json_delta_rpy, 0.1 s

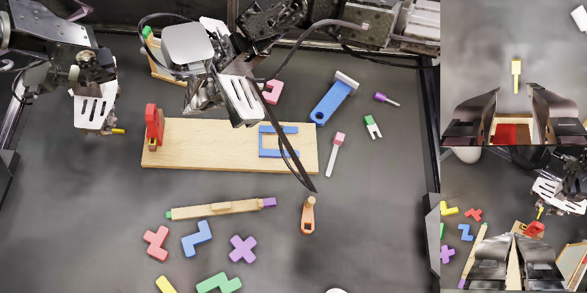R 110 38 222, -19 61 -77, 87 46 15, 0. L 165 217 52, -2 11 -99, 100 6 -1, 33. Camera -168 -42 699, 42 5 -90, 11 -99 -1

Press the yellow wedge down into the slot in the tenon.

{"left": {"position": {"x": 0.3, "y": 0.1, "z": -2.2}, "rotation": {"roll": 0.4, "pitch": 0.3, "yaw": 0.1}, "grip": 0.46}}
